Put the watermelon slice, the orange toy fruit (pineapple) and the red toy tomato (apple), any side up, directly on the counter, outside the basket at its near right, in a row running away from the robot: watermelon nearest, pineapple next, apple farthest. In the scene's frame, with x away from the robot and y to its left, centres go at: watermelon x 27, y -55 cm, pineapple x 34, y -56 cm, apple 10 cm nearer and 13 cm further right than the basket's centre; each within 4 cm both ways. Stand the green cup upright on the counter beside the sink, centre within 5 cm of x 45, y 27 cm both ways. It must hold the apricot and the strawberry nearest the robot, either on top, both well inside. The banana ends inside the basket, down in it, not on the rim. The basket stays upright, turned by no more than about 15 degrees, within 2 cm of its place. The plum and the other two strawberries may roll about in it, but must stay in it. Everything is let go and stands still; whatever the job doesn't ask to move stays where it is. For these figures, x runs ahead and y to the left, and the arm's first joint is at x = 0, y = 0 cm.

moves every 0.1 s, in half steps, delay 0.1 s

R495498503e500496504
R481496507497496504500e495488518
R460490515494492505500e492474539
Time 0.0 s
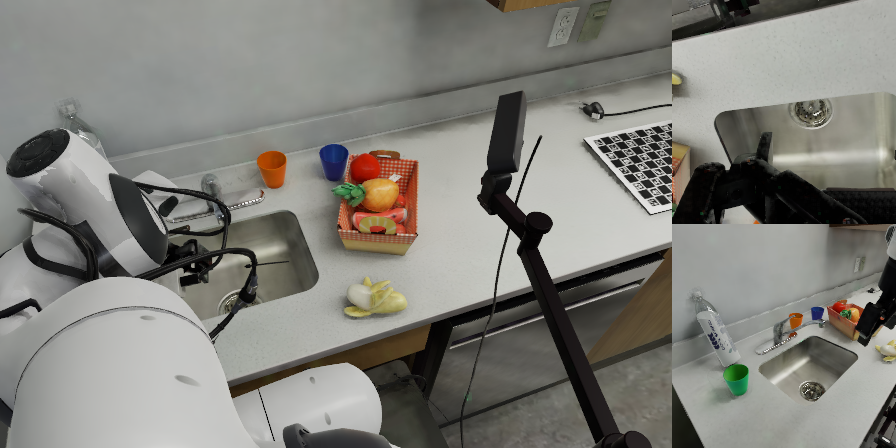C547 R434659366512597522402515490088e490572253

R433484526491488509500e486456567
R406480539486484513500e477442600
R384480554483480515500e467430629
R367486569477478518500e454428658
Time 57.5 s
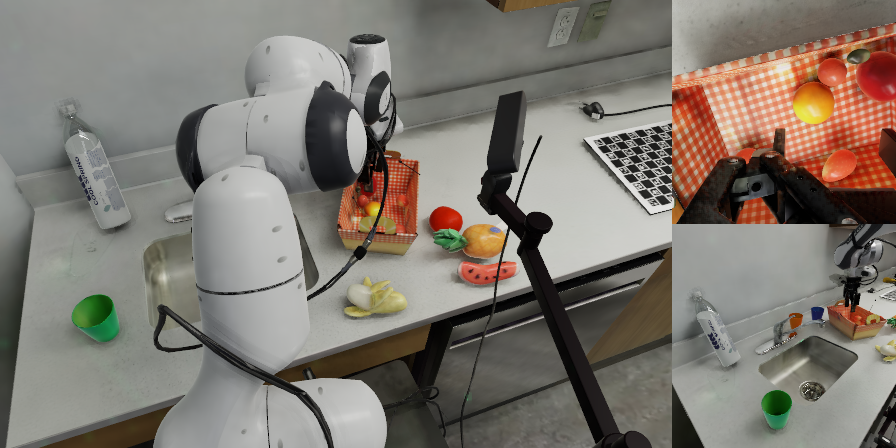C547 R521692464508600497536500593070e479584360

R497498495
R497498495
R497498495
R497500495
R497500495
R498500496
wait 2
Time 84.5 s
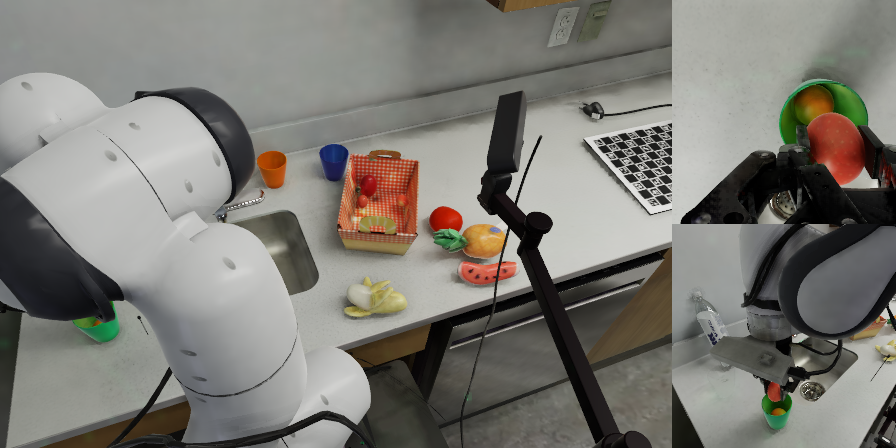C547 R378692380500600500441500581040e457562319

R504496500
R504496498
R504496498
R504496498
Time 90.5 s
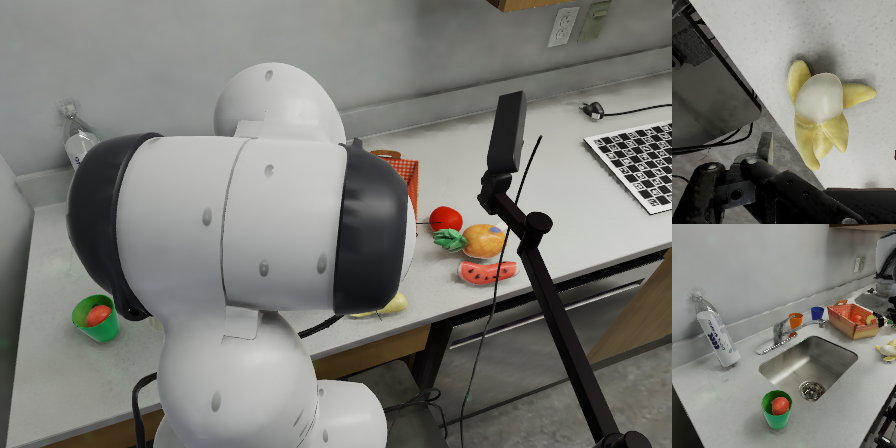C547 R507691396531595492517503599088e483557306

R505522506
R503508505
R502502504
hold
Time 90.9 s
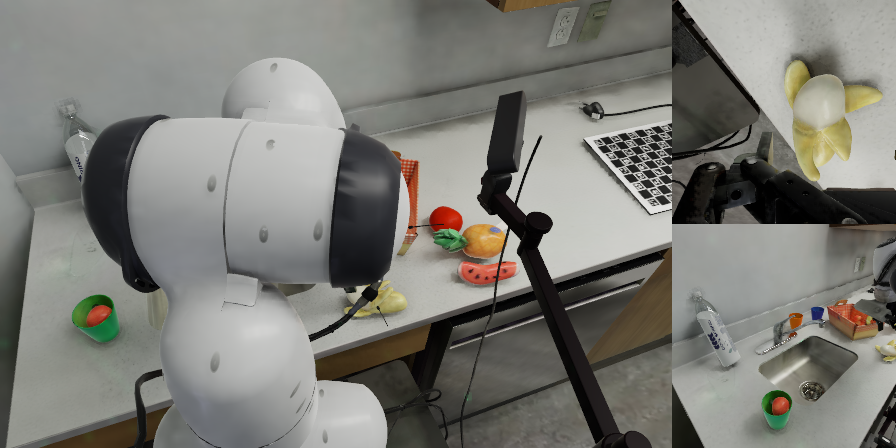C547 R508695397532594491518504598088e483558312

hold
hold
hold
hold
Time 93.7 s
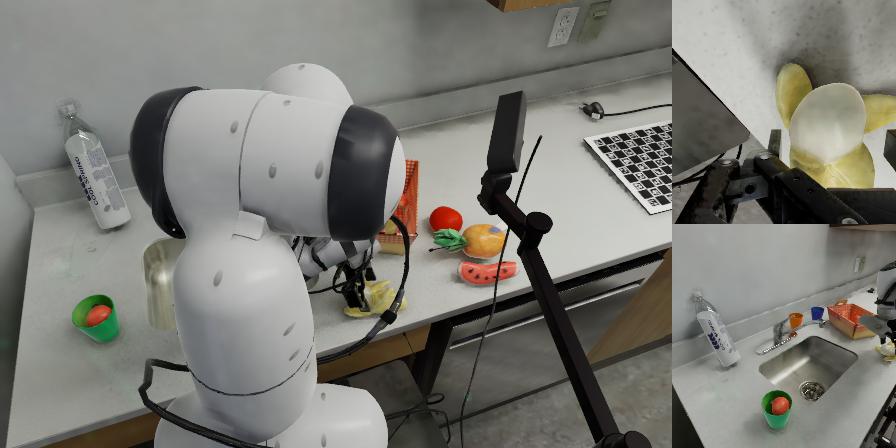C547 R515712396531595492521502598076e484561326

hold
hold
R499500498500500500460
R499500498500500500460
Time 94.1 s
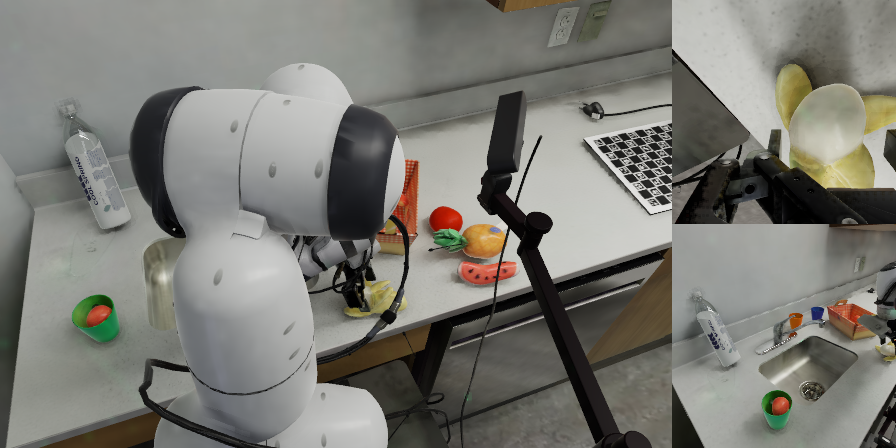C547 R515712396531595492521502598075e484562327

R499500498500500500460
R499500498500500500460
R499500498500500500460
R499500498500500500460
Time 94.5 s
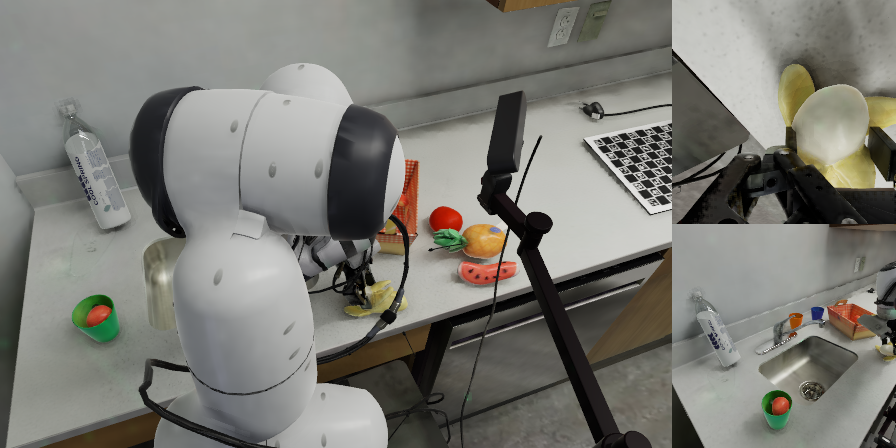C547 R515712396531595492521502598055e484562326

R499478498500500500460
R499458498500500500460
R497412499496478502490
R494370501495458503490
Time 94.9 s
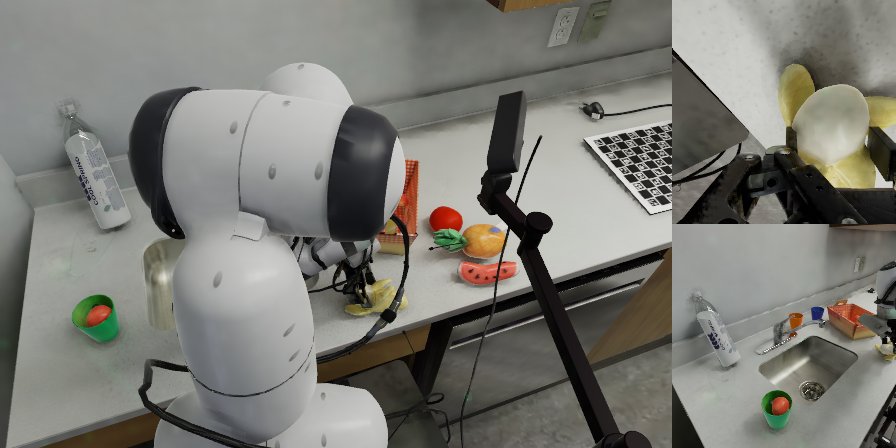C547 R516710396531595492520501598055e484561324

R486328502492430506490
R479304499489414510490
R478310510486400513490
R483326524487392515490
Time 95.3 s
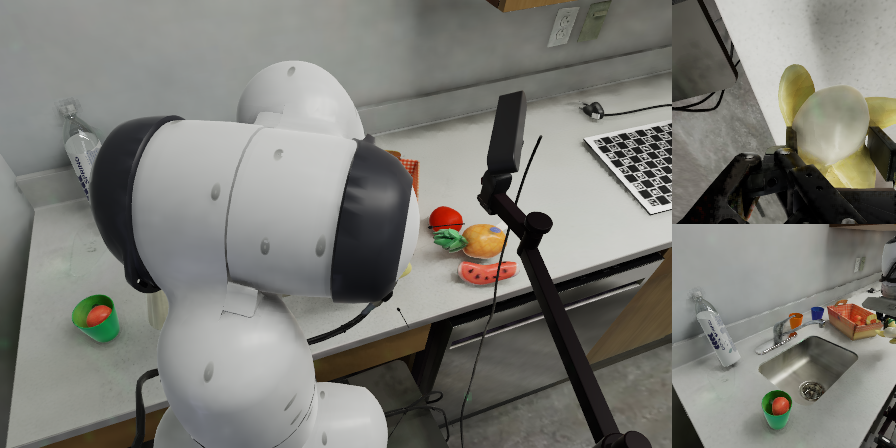C547 R516689400533594499488506599055e485558308

R501374566485388516490
R515416604485386514490
R529458639481388511490
R535486661482394509490
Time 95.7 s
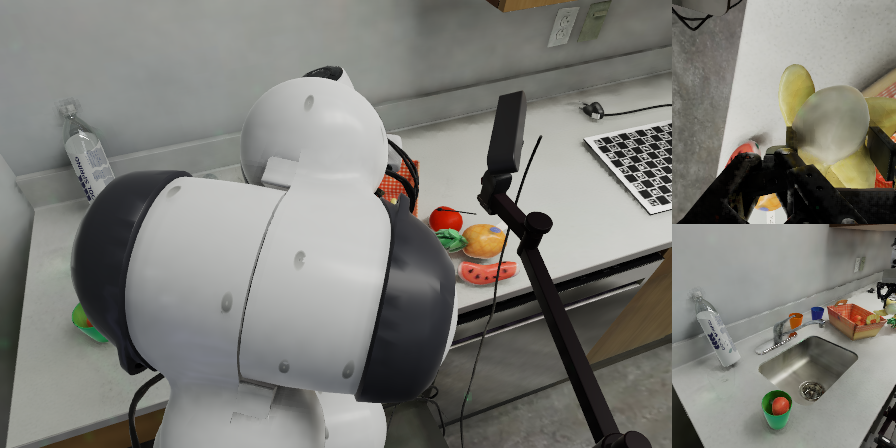C547 R516669410525596510437508577055e488557296

R530502635487422504490
R534512639487426502490
R523512607491444500490
R529508619493434503490
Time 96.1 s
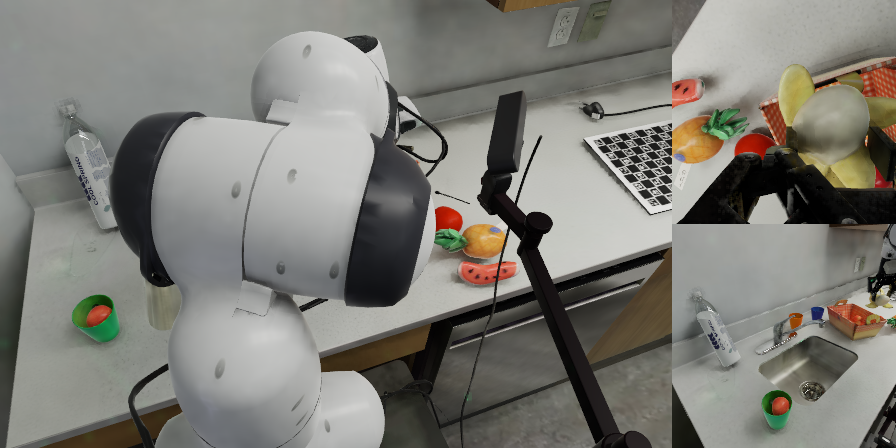C547 R521668428517598512411509545055e487558312

R523504598495446503490
R526526599495446504490
R526552596495448504490
R522590574495460503490
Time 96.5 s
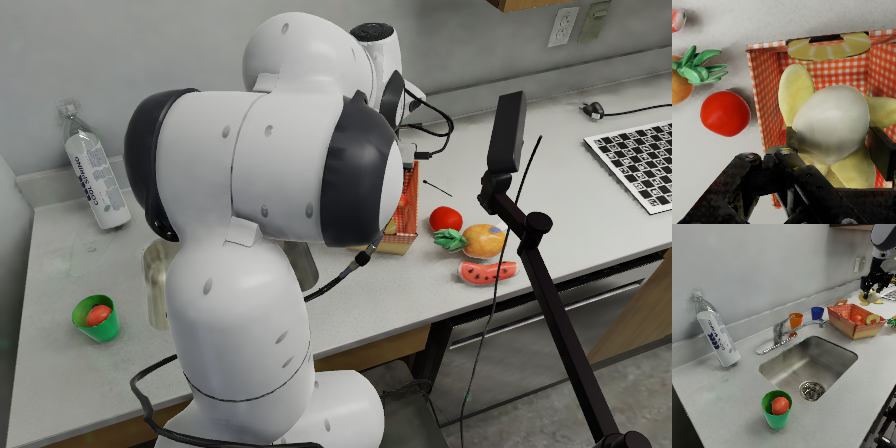C547 R523670441512598513402509520055e483562326

R521618557496474502490
R514634538498486501490
R508638525501492502490
R505620520504494503490
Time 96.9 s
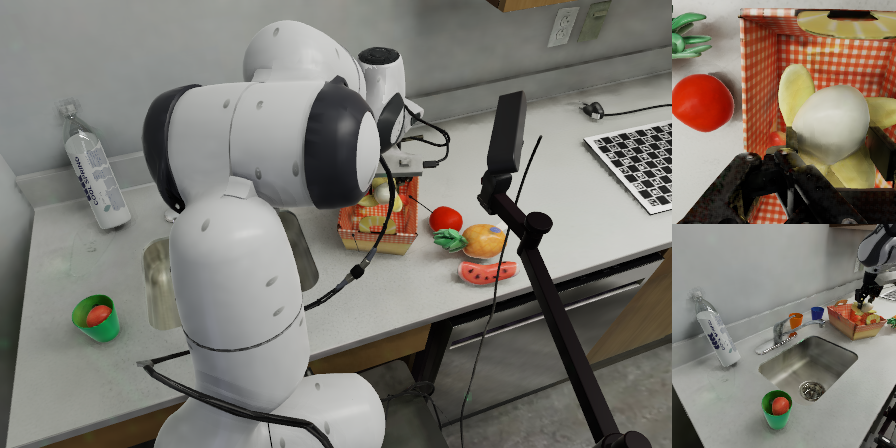C547 R525686447510599511401509509055e480568341

R505602515504494503490
R503580512504494505490
R503564510504494505490
R503550510504496505490
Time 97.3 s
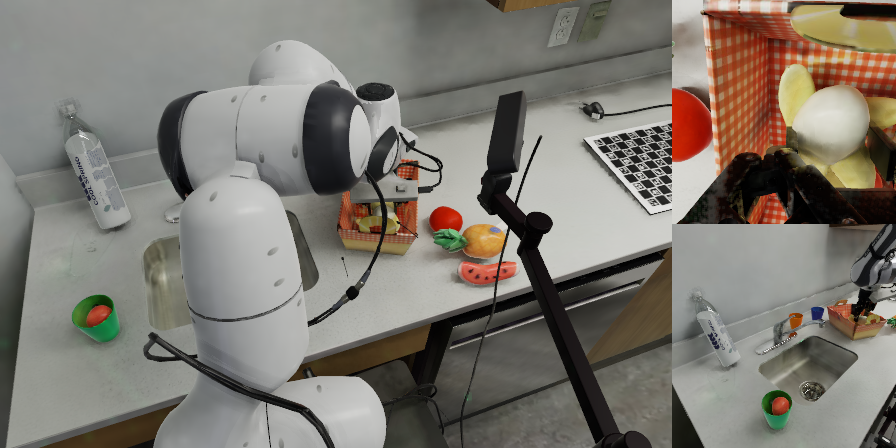C547 R526703448511599511401510508055e480574350

R503542510504496505490
R501526511504496505490
R501514511504496505490
R500508509504496505490
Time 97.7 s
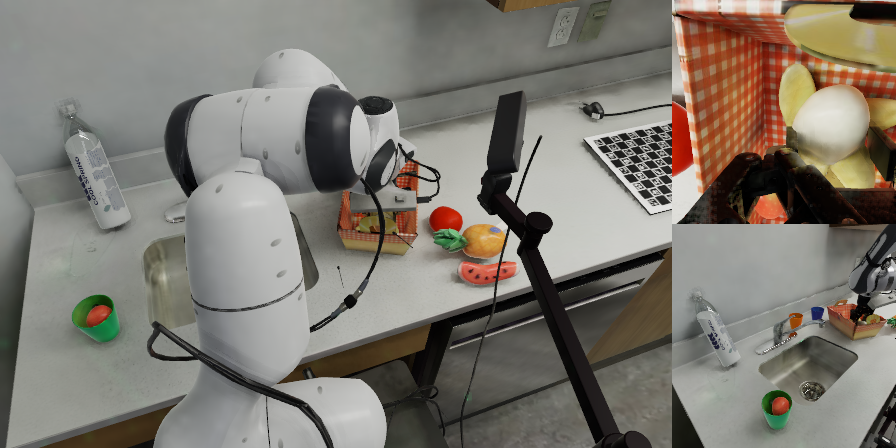C547 R526708448511599511401511507055e480577353

R502508508504496505490
R501508506504496505514
R501508506503496505510
R502506504502496504510
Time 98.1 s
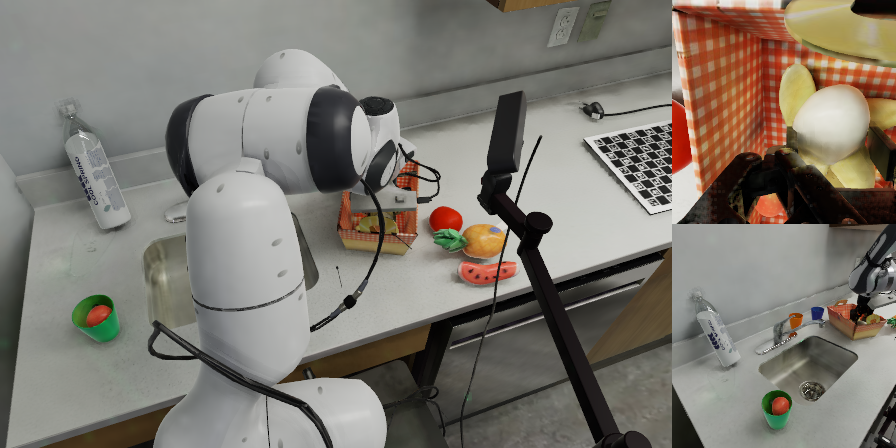C547 R526709448510599512401510507058e480577353

R503504505
R501498506
R498496505
R499496503
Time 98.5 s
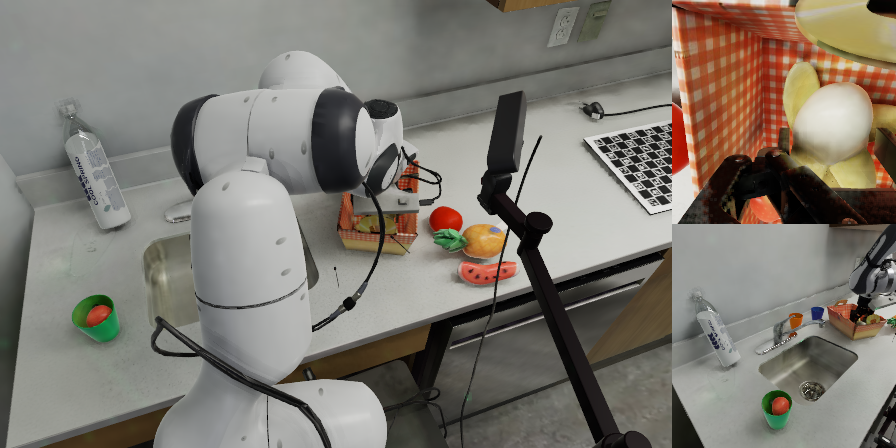C547 R526710449509599513401508506064e481578354

hold
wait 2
R498478496
R497458493
R495420489
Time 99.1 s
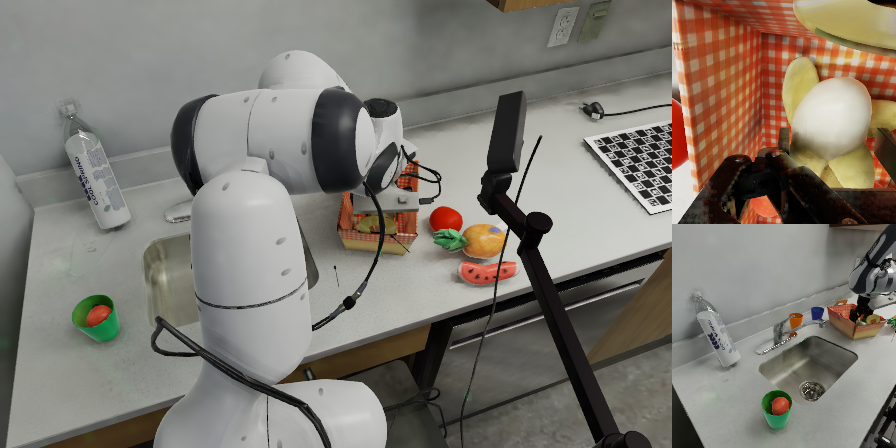C547 R526709450509599513401508506064e481577353

R491386482
R491352478496502502510
R489330477496504502510
R490340474496504500518
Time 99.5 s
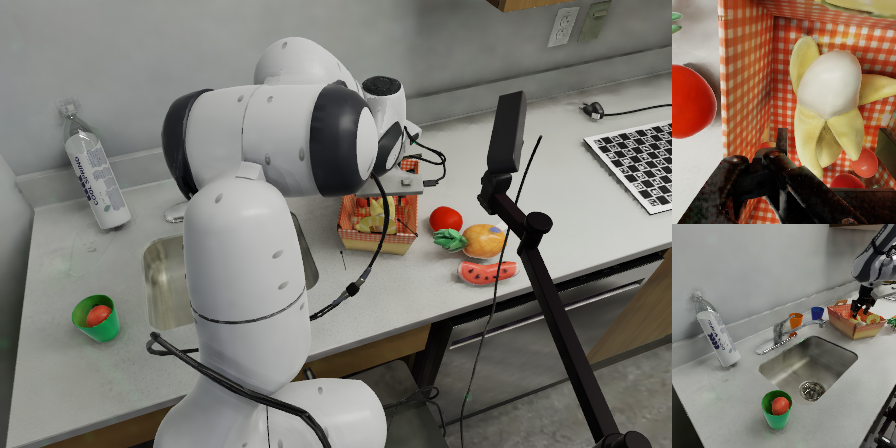C547 R526695451509598515400508504071e481572347

R491358473496504500510
R491398473496506500512
R494430474493506499500
R496464478492506497500
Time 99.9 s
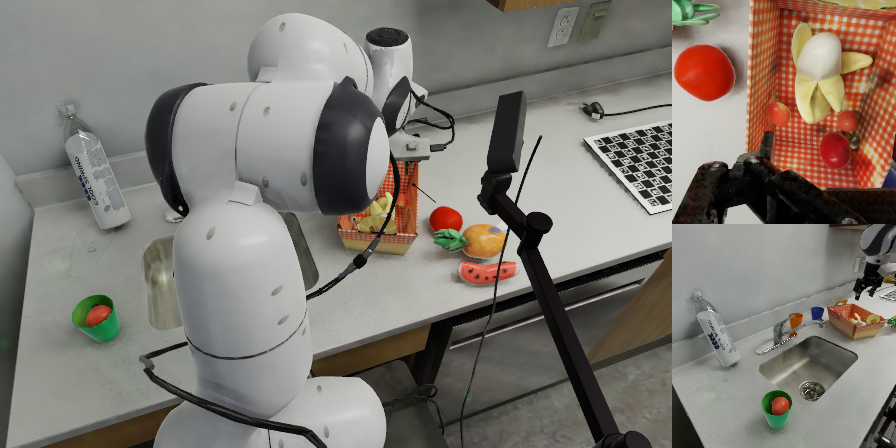C547 R526674451507598516400507503087e482566337

R497484479492506497500
R498494481494506496500
R500496482494506496500
R500496482494506496500
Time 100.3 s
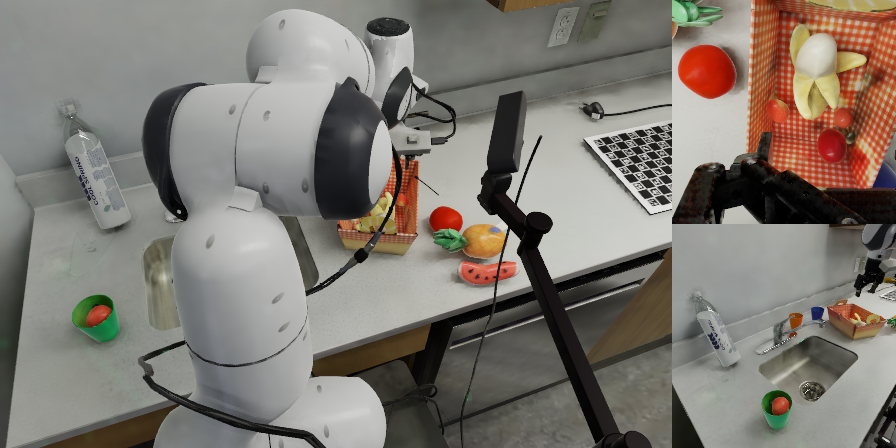C547 R525671450507599516400506503088e483565335

R500496482494506496500
R499496485496506497500
R497496490
R498496492
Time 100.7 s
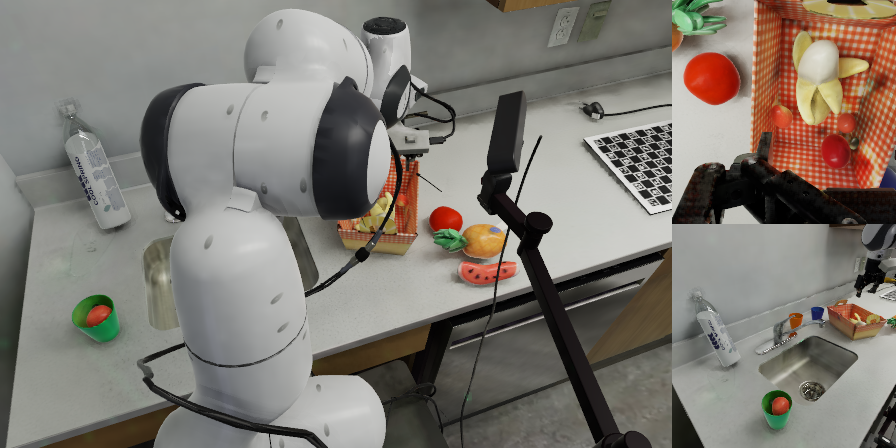C547 R525671449509599514400508505088e482565334

R499498494
R499500494
R498502496
R498502496
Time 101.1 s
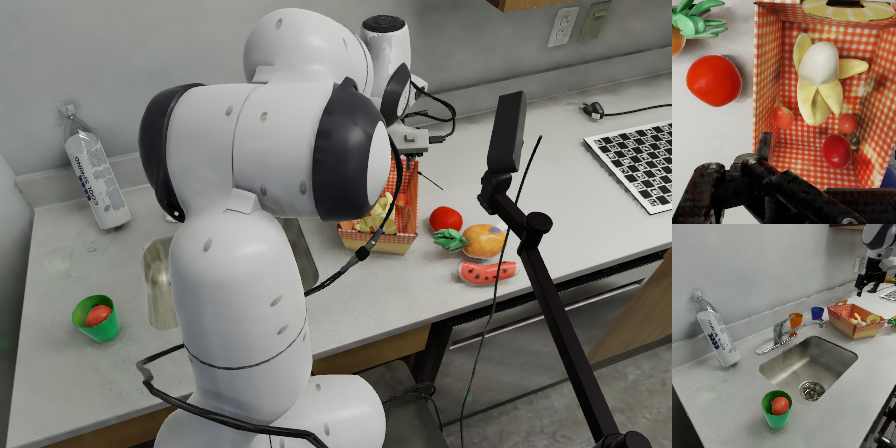C547 R525670448509599513401508506088e482564334

hold
hold
hold
hold
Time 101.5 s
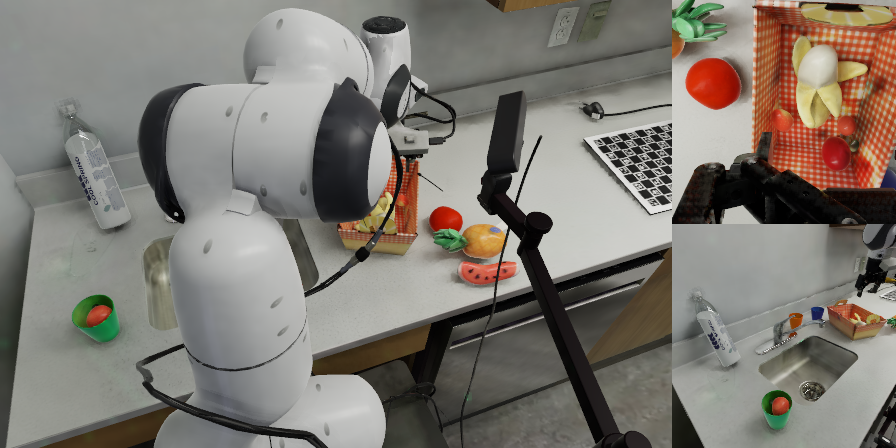C547 R525670448509599513401508506088e482564333

hold
hold
hold
hold
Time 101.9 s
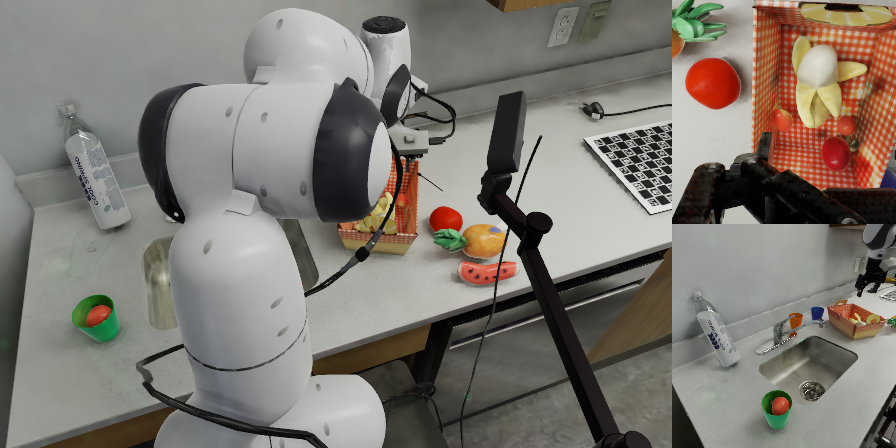C547 R525670448509599513401508506088e482564333

hold
hold
hold
hold
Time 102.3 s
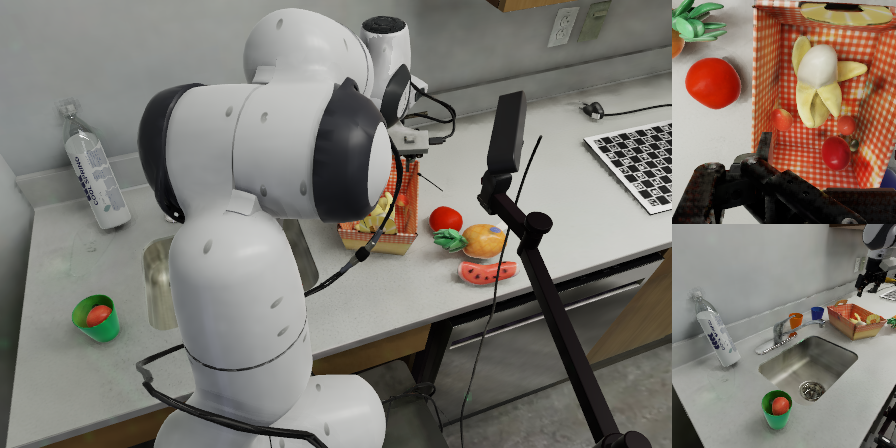C547 R525670448509599513401508506088e482564333

hold
hold
hold
hold
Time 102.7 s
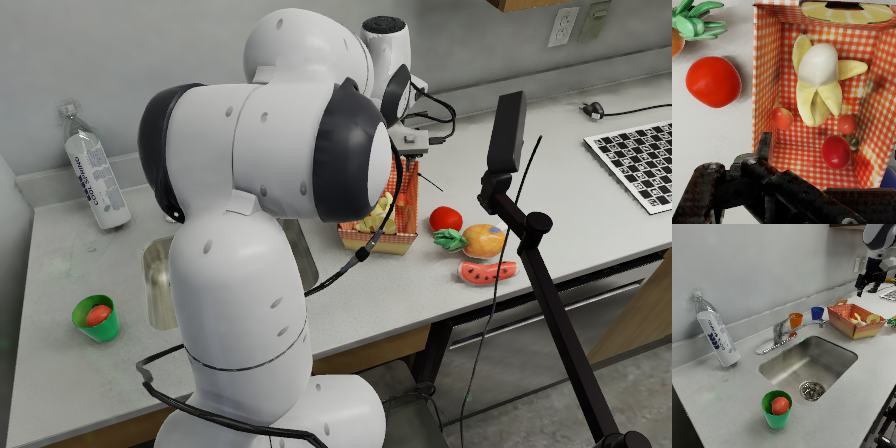C547 R525670448509599513401508506088e482564333

done
